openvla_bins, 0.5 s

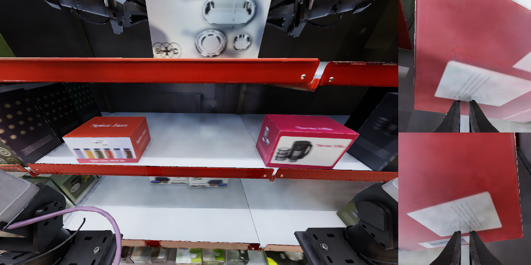R 164 -298 334, -92 -6 40, 0 -99 -15, 7. L -122 -302 327, 90 -8 42, -1 98 20, 7. Camera 691, 1 -85 -53

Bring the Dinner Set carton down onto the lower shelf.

129 120 131 130 130 128 0 128 121 130 130 128 128 0
